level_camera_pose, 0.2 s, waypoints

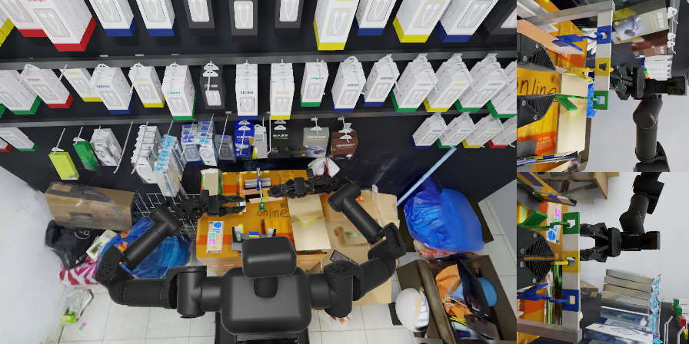R 58 1101 510, -98 20 -9, -9 0 100, 3. L -66 1127 460, 95 26 18, 19 0 -98, 30. Camera 1275, 0 88 48, 100 0 0
R514775377402520491491500600003 L484782365595526518519500402030

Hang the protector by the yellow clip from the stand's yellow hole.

R512775377402520491491500600000 L484782365595526518519500402031
